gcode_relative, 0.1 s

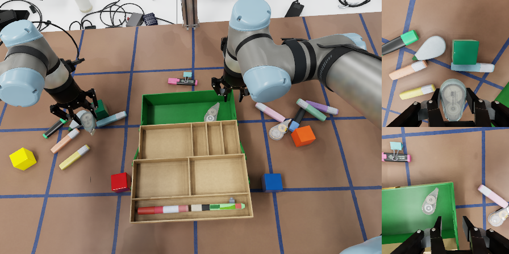R 574 -128 136, 0 0 -100, -6 -100 0, 39. L 541 340 97, -19 -8 -98, 43 -90 0, 48. Camera 183 -30 793, 41 4 -91, -1 -100 -5

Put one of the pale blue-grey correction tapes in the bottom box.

T1 G91 G1 X1.3 Y-18.4 Z-5.7 A0.1 B-0.1 C6.9 S39.5
T2 G91 G1 X4.3 Y-24.7 Z5.4 A0.3 B-1.2 C-2.3 S8.1
